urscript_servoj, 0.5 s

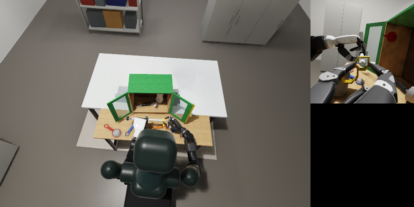R joints -16 -18 8 -3 23 -3 35, 390 -71 183, -3 98 22, 99 -1 16, 27, tips 21 70 204, 17 117 202, 3 69 135, -20 76 137, -43 84 138. L joints -7 -5 -23 -38 104 9 -28, 395 60 172, 74 -39 -55, 61 5 79, 15, tips 7 93 183, 9 131 179, 20 97 133, 42 104 129, 65 111 125. Camera -82 -16 1277, 49 2 -87, 9 -100 2
servoj([-0.2780, -0.3158, 0.1356, -0.0551, 0.3941, -0.0583, 0.6052]) # right
rq_move(184) # right
set_thumb([0.021, 0.070, 0.204]) # right
set_index([0.017, 0.117, 0.202]) # right
set_middle([0.003, 0.069, 0.135]) # right
set_ring([-0.020, 0.076, 0.137]) # right
set_little([-0.043, 0.084, 0.138]) # right
servoj([-0.1204, -0.0852, -0.4082, -0.6617, 1.8182, 0.1625, -0.4965]) # left
rq_move(213) # left
set_thumb([0.007, 0.093, 0.183]) # left
set_index([0.009, 0.131, 0.179]) # left
set_middle([0.020, 0.097, 0.133]) # left
set_ring([0.042, 0.104, 0.129]) # left
set_little([0.065, 0.111, 0.125]) # left

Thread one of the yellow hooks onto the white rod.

servoj([-0.3071, -0.2016, 0.2168, -0.0549, 0.2780, -0.0399, 0.5344]) # right
rq_move(254) # right
rq_move(255) # left
